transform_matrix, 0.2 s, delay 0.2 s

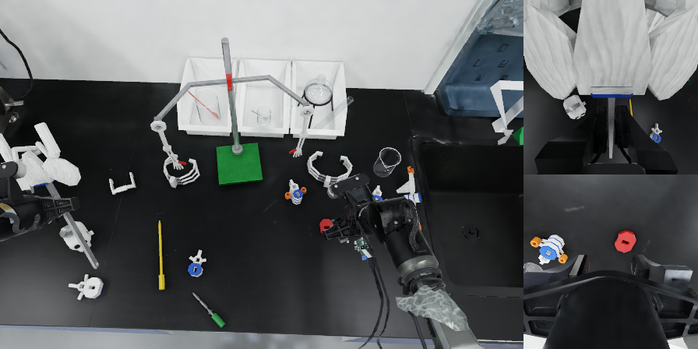R 440 -203 117, 28 4 -96, -41 91 -8, 47. L 410 380 240, 57 -9 -82, 15 -97 21, 5. Camera 170 -13 839, 47 2 -88, 4 -100 0
right matrix: -0.868 -0.409 0.283 0.440 -0.415 0.909 0.040 -0.203 -0.274 -0.083 -0.958 0.117; gripper: 0.047
left matrix: 0.812 0.145 0.566 0.410 0.238 -0.967 -0.093 0.380 0.533 0.210 -0.819 0.240; gripper: 0.005

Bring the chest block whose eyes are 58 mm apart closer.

right matrix: -0.829 -0.444 0.341 0.469 -0.408 0.896 0.176 -0.243 -0.384 0.006 -0.923 0.111; gripper: 0.049
left matrix: 0.811 0.145 0.566 0.410 0.238 -0.967 -0.093 0.379 0.534 0.211 -0.819 0.240; gripper: 0.000
